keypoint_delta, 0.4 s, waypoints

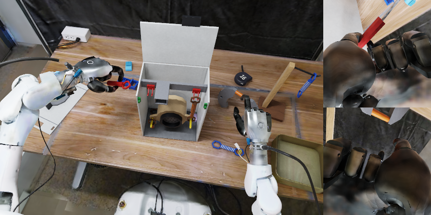R 288 701 468, -23 33 92, -36 85 -40, 33, tips 3 -136 244, 4 -177 243, 13 -140 144, 30 -147 140, 45 -146 123. L -156 648 521, 44 89 15, 26 -28 92, 15, tips -36 147 235, -38 172 236, -17 145 148, 0 152 138, 18 158 127. Camera 887, 0 84 54, 100 0 0

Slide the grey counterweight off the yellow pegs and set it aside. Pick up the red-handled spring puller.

R485404475408458470405462458t500500500 L484418434559457485563458518t500500500i500500500
